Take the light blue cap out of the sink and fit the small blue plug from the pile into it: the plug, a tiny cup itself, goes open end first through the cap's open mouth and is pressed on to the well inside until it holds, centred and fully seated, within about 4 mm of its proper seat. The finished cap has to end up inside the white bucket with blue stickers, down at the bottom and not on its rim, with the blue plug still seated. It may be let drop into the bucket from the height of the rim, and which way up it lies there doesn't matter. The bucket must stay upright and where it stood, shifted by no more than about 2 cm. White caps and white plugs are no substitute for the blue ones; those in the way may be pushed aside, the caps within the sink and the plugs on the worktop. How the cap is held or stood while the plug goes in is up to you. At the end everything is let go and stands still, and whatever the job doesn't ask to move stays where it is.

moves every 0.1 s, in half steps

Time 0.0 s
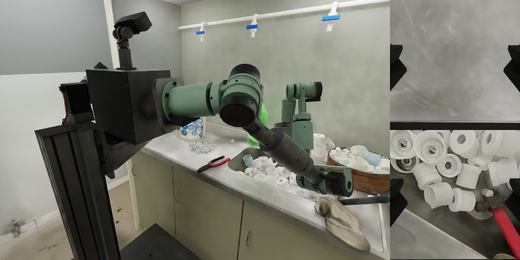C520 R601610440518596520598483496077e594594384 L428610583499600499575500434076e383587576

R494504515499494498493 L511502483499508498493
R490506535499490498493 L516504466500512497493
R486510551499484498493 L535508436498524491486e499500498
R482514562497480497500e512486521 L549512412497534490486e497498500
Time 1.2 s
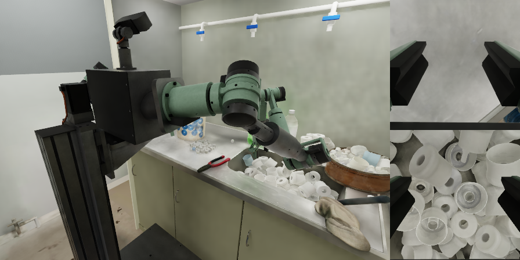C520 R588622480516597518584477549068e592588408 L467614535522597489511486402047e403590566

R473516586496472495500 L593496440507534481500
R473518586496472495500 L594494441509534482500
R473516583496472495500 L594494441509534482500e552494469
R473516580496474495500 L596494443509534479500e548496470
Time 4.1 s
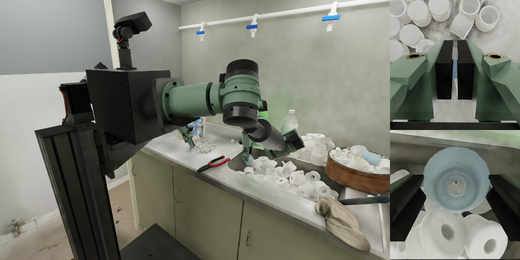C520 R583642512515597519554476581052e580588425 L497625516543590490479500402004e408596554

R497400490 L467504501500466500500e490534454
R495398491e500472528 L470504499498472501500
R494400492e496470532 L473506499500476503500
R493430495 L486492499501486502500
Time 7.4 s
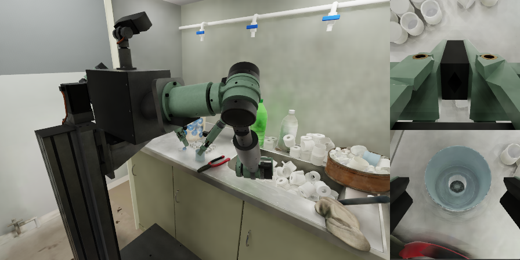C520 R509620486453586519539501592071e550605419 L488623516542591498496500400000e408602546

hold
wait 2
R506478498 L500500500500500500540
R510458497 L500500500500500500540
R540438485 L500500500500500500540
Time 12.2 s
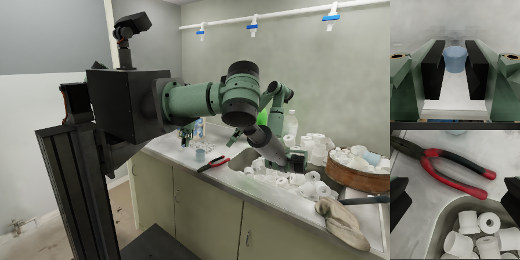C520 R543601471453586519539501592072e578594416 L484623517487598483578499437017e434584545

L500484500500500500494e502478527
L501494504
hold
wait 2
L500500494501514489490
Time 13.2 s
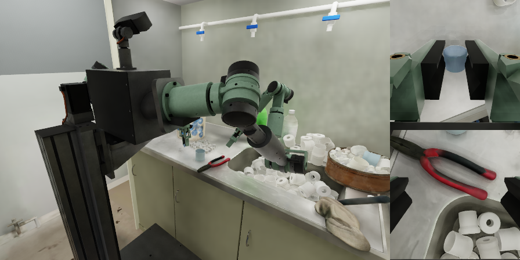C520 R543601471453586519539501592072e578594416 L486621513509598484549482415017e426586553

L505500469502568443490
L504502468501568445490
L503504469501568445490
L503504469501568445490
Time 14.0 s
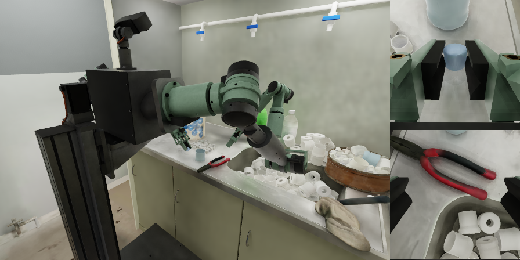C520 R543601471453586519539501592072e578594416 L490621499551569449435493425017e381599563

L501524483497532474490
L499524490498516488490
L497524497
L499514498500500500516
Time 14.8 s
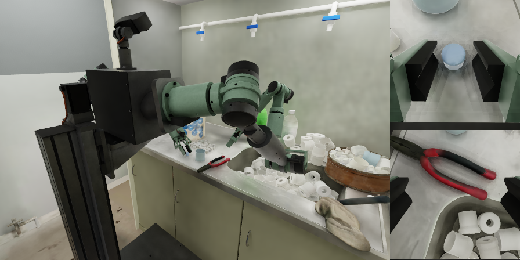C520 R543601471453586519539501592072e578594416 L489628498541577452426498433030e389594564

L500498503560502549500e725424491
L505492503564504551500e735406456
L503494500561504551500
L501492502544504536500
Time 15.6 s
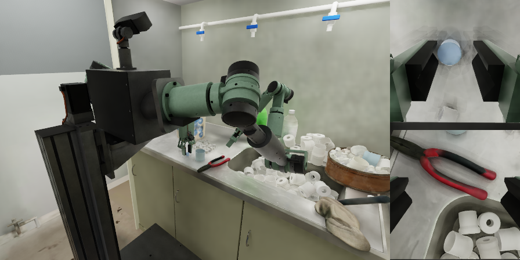C520 R543601471453586519539501592072e578594416 L489627498500600500424499435030e440572550

hold
hold
L503502503
L505504506
L504502505500498500495
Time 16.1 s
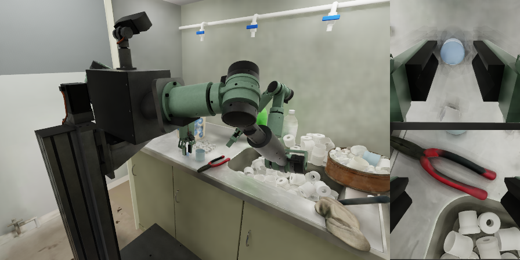C520 R543601471453586519539501592072e578594416 L489628498499600500425499434030e440572550

L501500502500500500495
L500500500500500500495e502486512
L500500500500500500492e502488512
L500498503500500500495
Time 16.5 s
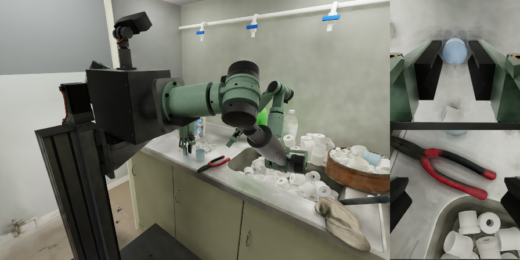C520 R543601471453586519539501592072e578594416 L489628499499600500425500434020e441570551

L500500500500500500492
L500500500500500500493
L500500500500500500495
L502478499500500500495
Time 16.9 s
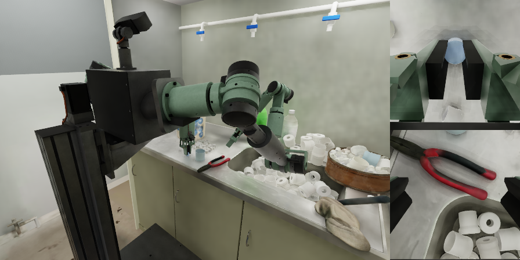C520 R543601471453586519539501592072e578594416 L489627499499600500425499434012e441569551

L503454497500500500495
L524426485500500500495
L544408471500500500506
L568440453e562422461
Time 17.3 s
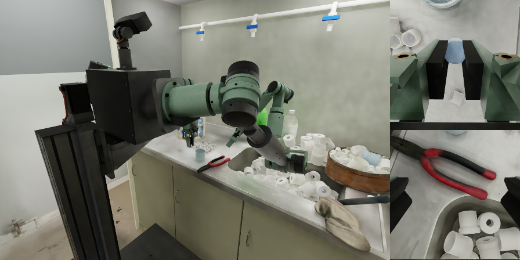C520 R543601471453586519539501592072e578594416 L494614496499600500425499434012e448561549

L584480442e557430450
L566494455
L541496471
L518500487
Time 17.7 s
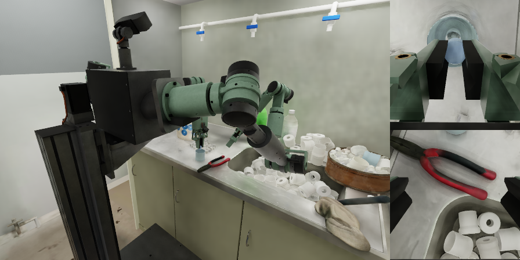C520 R543601471453586519539501592072e578594416 L507611486499600500425499434012e457551539

L505500496e504486505
Le499488508
hold
hold
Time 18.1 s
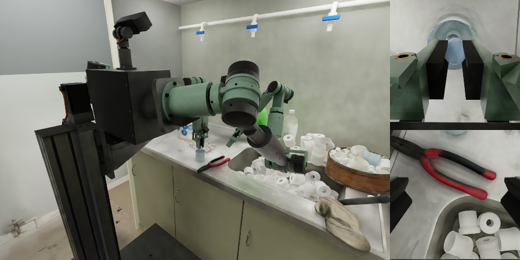C520 R543601471453586519539501592072e578594416 L507612486499600500425499434012e457550539

hold
L500514506
L499530508
L498540507
L498544501e492502515
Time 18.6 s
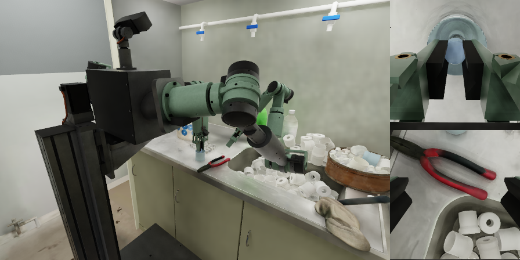C520 R543601471453586519539501592072e578594416 L507618487499600500425500434012e456552540

L499534498e496492514
L500522503
L501518502
L500516500
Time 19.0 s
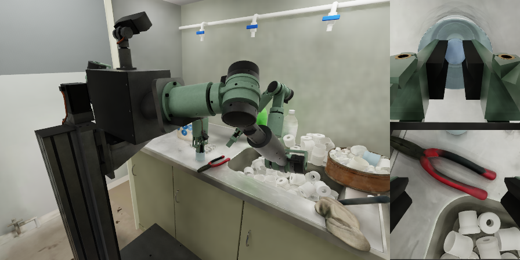C520 R543601471453586519539501592072e578594416 L507622487500600500425500434012e455552542

L499508498e499490508
Le501486510
L500486503
L500470503
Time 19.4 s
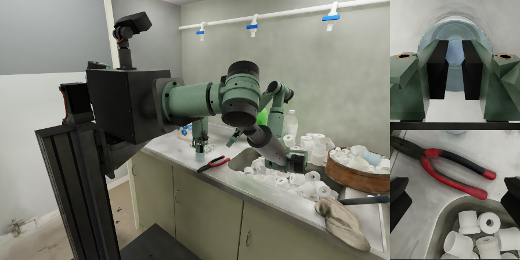C520 R543601471453586519539501592072e578594416 L507622487499600500425499434011e456550542

L500458500
L502450499
L500470500e505464509
L501490502e501476510
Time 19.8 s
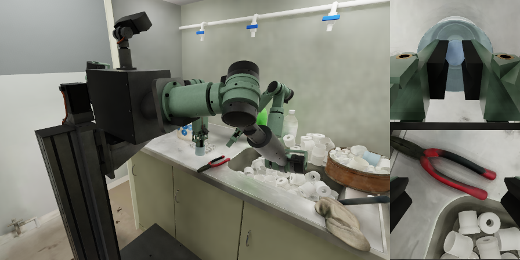C520 R543601471453586519539501592072e578594416 L507614487499600500425499434011e457545543

hold
hold
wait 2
L496480511
L494460521
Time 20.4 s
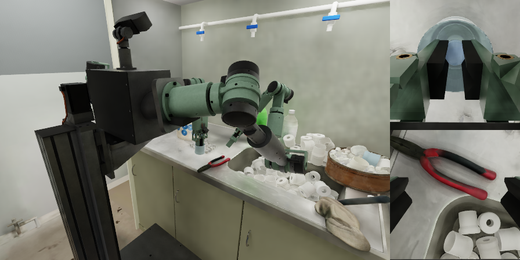C520 R543601471453586519539501592072e578594416 L507612489499600500425499434011e457541545

L492424540
L488394557
L487380563
L486382561e482420544
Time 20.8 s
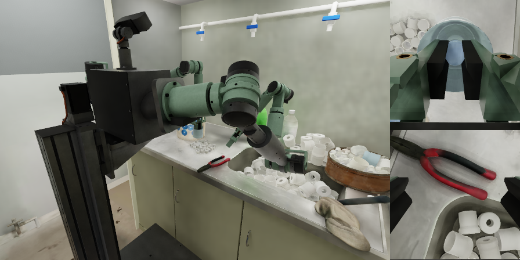C520 R543601471453586519539501592072e578594416 L504590500499600500425499434011e454530553

L486378564e479420541
L486378564
L486378564
L485378563
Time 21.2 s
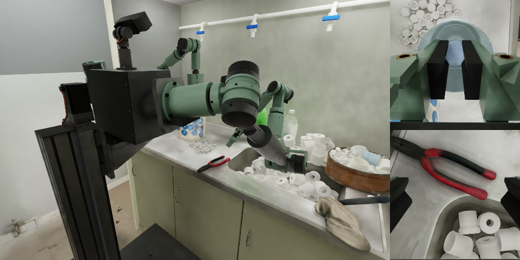C520 R543601471453586519539501592072e578594416 L501565513499600500425499434011e450513559

L484382568
L483388577
L482408594
L479426606e465472532
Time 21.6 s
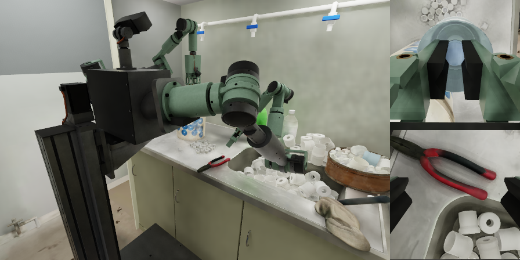C520 R543601471453586519539501592072e578594416 L497543531499600500424500435011e443501565

L477452621e459492542
L476474627
L476492630
L476504630
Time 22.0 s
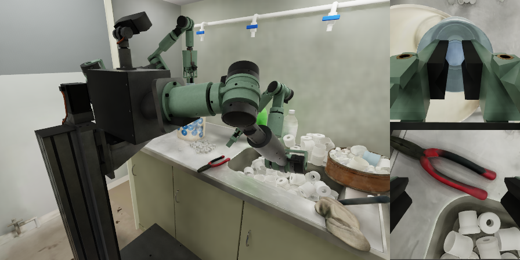C520 R543601471453586519539501592072e578594416 L493538558500600500424500435011e434501574

L481538605
L485566578
L488580554
L494584536
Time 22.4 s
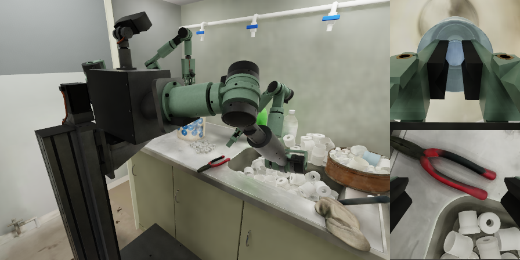C520 R543601471453586519539501592072e578594416 L490551573500600500425500434011e427509581

L494568524
L494546515e492542509
L498522507e500526503
L498508501
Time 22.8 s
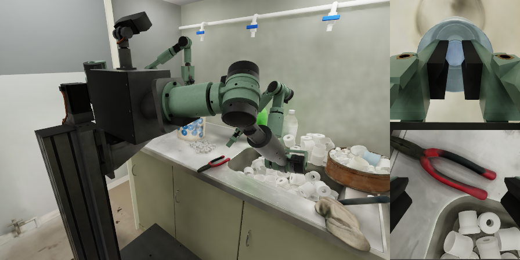C520 R543601471453586519539501592072e578594416 L489560577500600500426500433011e425516584

hold
hold
hold
L500500500500500500514
hold
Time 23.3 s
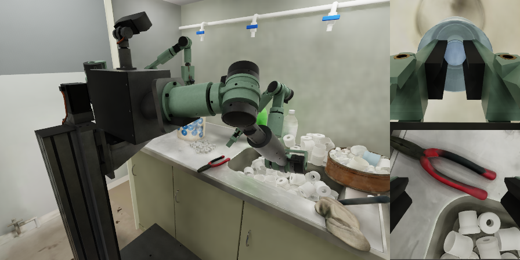C520 R543601471453586519539501592072e578594416 L489560577500600500425500433013e425517584

L500498500
L500498500500500500496
L500480500
L500462500
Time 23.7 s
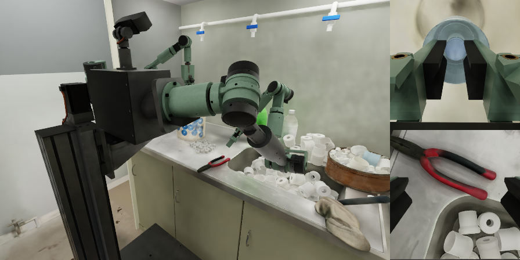C520 R543601471453586519539501592072e578594416 L489558577499600500426500433015e425516584

L502430499499500498504
L502410499499500498505
L502430499500500500531
L502454499500500500529
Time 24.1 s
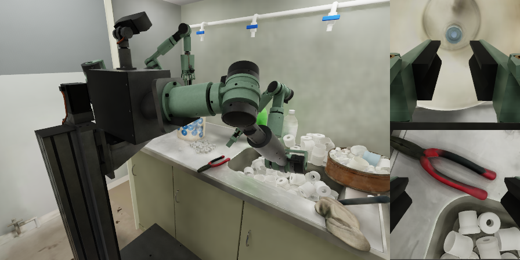C520 R543601471453586519539501592072e578594416 L489543577501600500425500433024e428505580

L500478500500500500521
L500494500500500500505
hold
hold
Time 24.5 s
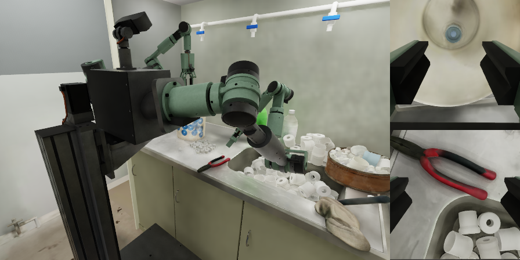C520 R543601471453586519539501592072e578594416 L489541577500600499426500433044e428503580

hold
hold
hold
hold
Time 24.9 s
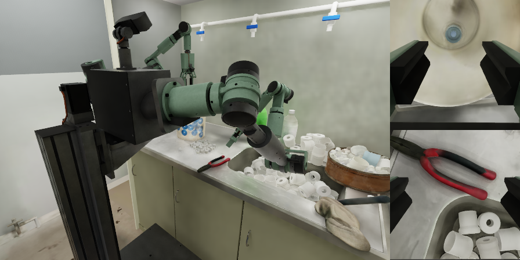C520 R543601471453586519539501592072e578594416 L489541577500600499425500433044e428503580

hold
hold
hold
hold
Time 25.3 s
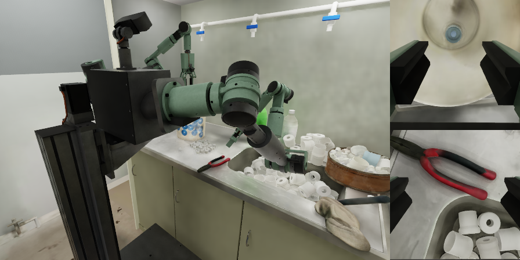C520 R543601471453586519539501592072e578594416 L489541577500600499425500433044e428503580

hold
hold
hold
hold
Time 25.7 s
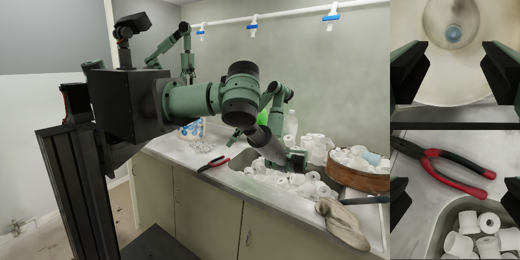C520 R543601471453586519539501592072e578594416 L489541577500600499425500433044e428503580

done
